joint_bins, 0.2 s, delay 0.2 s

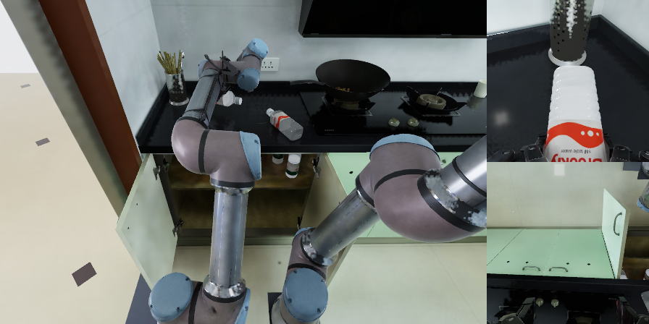R joints -20 -75 0 -11 -61 -109, 146 -548 397, 49 -11 -87, 5 99 -10, 88. L joints -98 -125 -46 -81 125 114, 786 84 78, 33 53 -78, 89 -46 6, 59. Camera -255 -2 583, 75 -2 -66, -2 -100 1

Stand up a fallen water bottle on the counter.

128 128 128 128 128 128 255 133 147 105 142 109 82 56
